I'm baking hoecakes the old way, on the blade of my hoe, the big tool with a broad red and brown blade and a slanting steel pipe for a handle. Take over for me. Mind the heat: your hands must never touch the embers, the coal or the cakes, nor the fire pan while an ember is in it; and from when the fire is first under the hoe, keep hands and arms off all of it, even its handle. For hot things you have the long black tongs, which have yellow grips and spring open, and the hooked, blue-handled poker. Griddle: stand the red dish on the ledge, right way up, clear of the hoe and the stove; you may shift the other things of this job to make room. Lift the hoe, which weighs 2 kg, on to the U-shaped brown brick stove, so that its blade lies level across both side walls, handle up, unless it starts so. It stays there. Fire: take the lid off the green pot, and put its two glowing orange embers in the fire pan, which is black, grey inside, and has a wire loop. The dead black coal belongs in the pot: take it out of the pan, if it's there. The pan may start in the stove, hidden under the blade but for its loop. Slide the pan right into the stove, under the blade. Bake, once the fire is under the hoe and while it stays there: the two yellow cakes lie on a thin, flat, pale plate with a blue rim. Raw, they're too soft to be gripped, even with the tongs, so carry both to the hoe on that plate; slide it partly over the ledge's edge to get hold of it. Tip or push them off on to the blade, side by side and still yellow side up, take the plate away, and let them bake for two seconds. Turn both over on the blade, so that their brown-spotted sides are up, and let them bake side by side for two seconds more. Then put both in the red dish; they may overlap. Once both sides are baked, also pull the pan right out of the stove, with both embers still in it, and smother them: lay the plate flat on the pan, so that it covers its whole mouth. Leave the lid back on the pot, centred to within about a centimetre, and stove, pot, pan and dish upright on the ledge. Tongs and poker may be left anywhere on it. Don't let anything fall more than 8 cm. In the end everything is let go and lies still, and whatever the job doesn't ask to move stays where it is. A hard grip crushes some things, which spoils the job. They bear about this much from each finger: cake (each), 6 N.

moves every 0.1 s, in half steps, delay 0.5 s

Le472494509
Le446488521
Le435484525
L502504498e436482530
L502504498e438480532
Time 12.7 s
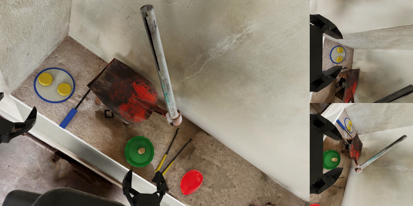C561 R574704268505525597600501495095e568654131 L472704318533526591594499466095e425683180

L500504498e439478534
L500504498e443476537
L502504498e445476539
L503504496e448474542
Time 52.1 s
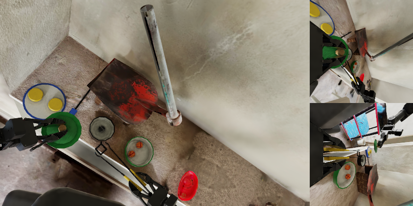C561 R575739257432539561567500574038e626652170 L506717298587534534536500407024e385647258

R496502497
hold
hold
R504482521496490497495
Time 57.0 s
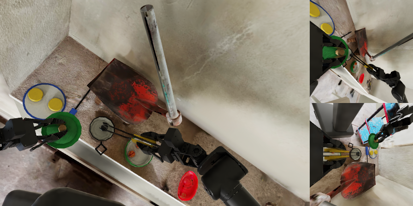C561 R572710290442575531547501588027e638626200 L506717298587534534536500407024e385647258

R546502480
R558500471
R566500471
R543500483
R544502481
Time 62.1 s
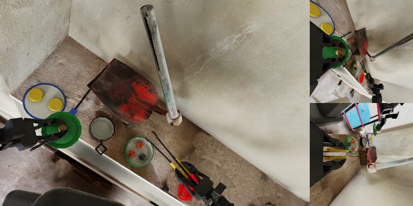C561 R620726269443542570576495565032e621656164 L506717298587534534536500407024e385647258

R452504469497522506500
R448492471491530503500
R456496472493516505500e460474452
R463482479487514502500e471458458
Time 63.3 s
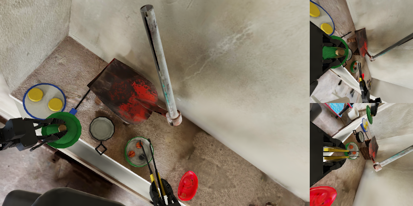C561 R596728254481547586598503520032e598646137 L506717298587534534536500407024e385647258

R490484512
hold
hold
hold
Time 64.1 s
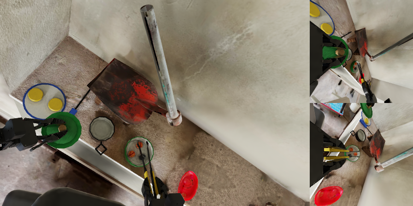C561 R587719256498566575600501503032e598638135 L506717298587534534536500407024e385647258

R498542502502498498500
R498552500
R498550498
R498526500500500502490
R498508500
R498500502500500500469
R498500500500500500472
R498500500500500500473
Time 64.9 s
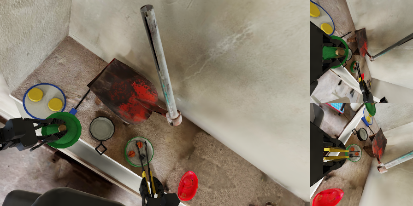C561 R587726256498565576600500503032e599642137 L506717298587534534536500407024e385647258

R498500500500500502473
R498474500
R500446500
R500432500
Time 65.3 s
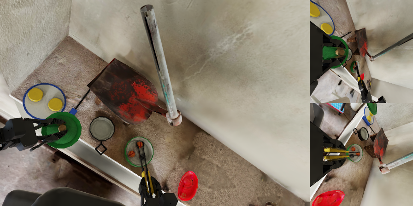C561 R587728256498565576600500503028e600643137 L506717298587534534536500407024e385647258

R500432498
R498458498e501466496
R500486500e508484501
hold
hold
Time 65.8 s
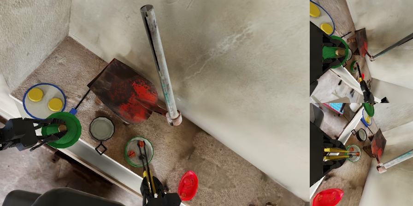C561 R587722256497565576600501503028e599640136 L506717298587534534536500407024e385647258

hold
R490500508500488500490
R482502519500476500490
R478502531500468498490
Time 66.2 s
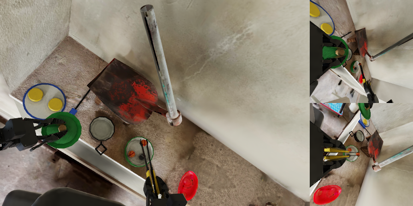C561 R586715256497565576600501503028e599634135 L506717298587534534536500407024e385647258

R477502539500464498490
R474500544500462498490
R476502547500462498490
R473502552500462500490e575510584
R472502554500462500490e573504594
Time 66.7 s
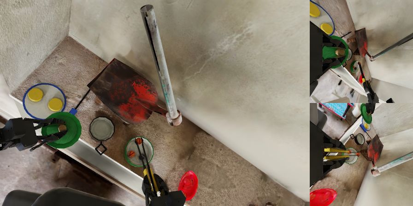C561 R584715259488565575599501515028e604635139 L506717298587534534536500407024e385647258

R470500558502462498490
R469500560502464498490
R468512557500466500490
R470522554500468498490
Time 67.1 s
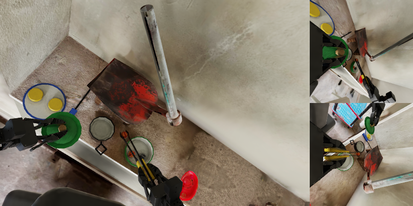C561 R577716267468565569591501541028e618638152 L506717298587534534536500407024e385647258

R485538530498480498490
R498548510498494500490
R503552496
R501552492
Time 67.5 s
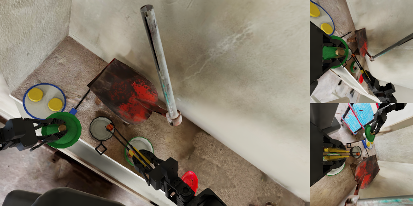C561 R570716279450564558577501564027e631637173 L506717298587534534536500407024e385647258

R501532494498500500514
R501514492498500500506
hold
hold
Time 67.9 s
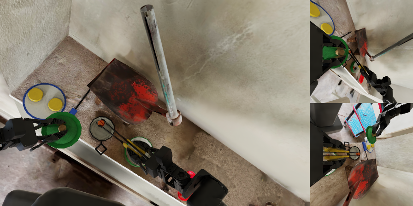C561 R567723285444564553569500573027e637632194 L506717298587534534536500407024e385647258

hold
hold
R500474500
R500446500
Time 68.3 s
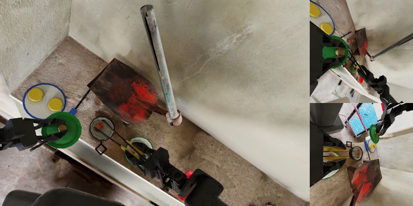C561 R567728285444565552569500573035e638631200 L506717298587534534536500407024e385647258

R499426508
R496424510
R497452508
R497480506
hold
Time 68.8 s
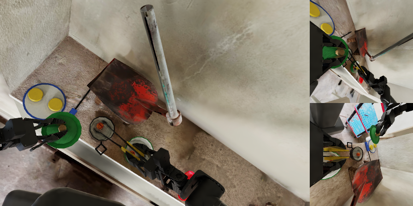C561 R568726283444566551569502573035e637632196 L506717298587534534536500407024e385647258

hold
hold
R520494499497488493500
R543490497496478489500
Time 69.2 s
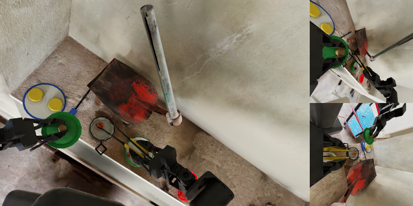C561 R567715285444565552569501573035e636635185 L506717298587534534536500407024e385647258

R566482507498476486500
R570482506495472483500
R572480508495470481495
R567480510497470481505
R562482507497470483500
R560484506495470483500
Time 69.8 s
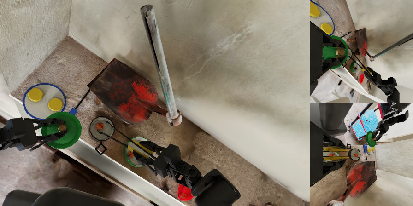C561 R572714283442569543559500580035e635635184 L506717298587534534536500407024e385647258

R556484508495470483500
R547484508497474483500
R531490507498484489500
R526492504497484491505
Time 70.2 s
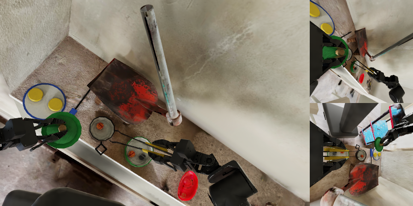C561 R585710283442577527539497592034e636633187 L506717298587534534536500407024e385647258

R526492502496482489500
R524492504498484489500
R517492505499488494500
R511496504499494496500
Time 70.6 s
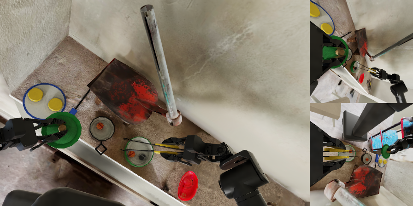C561 R595708283447584513520498598034e637629193 L506717298587534534536500407024e385647258

R513496504499492496500
R514494500499488494500
R518496501499488492500
R514494502499490494500
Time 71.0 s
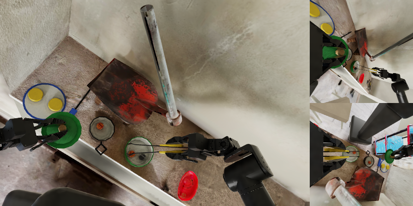C561 R599706283452587504508499600032e638627198 L506717298587534534536500407024e385647258

R507496505499494496500
R503498505
hold
hold
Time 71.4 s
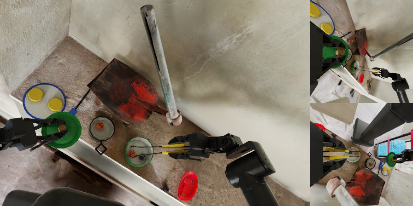C561 R601706282455589500501500600032e638626200 L506717298587534534536500407024e385647258

hold
hold
hold
hold
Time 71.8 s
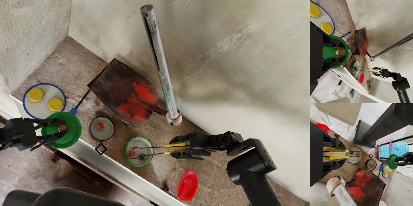C561 R602705283457590498497501600032e638625202 L506717298587534534536500407024e385647258

hold
R500514500500500502500
R500530498502502502500
R499540494
R499538494
R501534496
R501532496
R501522496498500500490
R501510496
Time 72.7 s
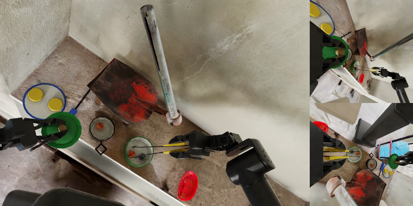C561 R603708283456590499497500600032e638625203 L506717298587534534536500407024e385647258

R498502498500500500470
R498502500500500502472
R498502498500500502472
R500504498500502500472
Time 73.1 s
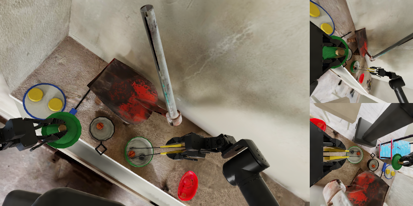C561 R603714283456590499498500600031e638625205 L506717298587534534536500407024e385647258

R500476498
R498448498
R497432506
R497432504
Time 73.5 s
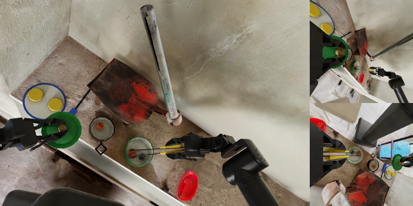C561 R603715283456590499497500600029e638625205 L506717298587534534536500407024e385647258

R498460502
R497486504
hold
hold
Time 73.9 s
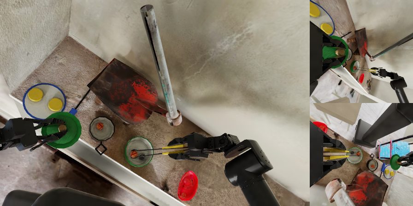C561 R603709282456590498498501600029e638625202 L506717298587534534536500407024e385647258

hold
R473502505500512500490
R445504511500524500490
R427500512500526502490
